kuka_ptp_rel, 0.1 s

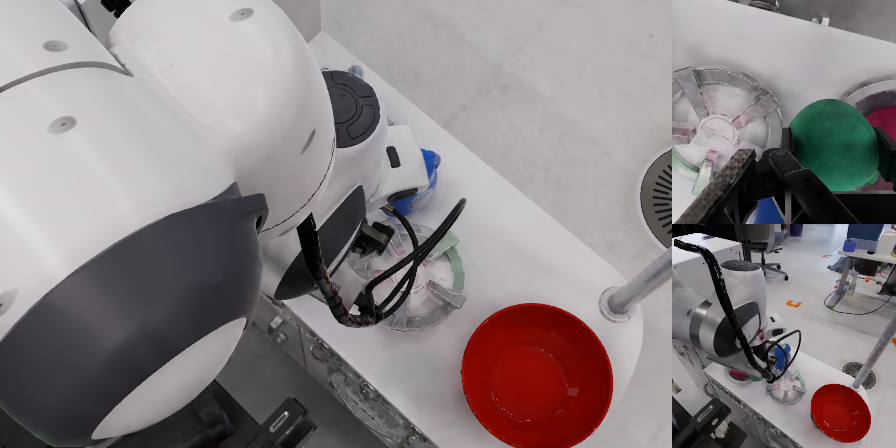R joints -5 72 5 -101 -19 174 -2, 538 36 83, 0 5 -100, -29 96 4, 56. Camera 322 -206 1036, 23 24 -94, 72 -69 0

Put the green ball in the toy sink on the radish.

PTP_REL {A1 0.18, A2 0.52, A3 0.57, A4 0.78, A5 -1.42, A6 -0.62, A7 -2.29}
GRIP(16.0)
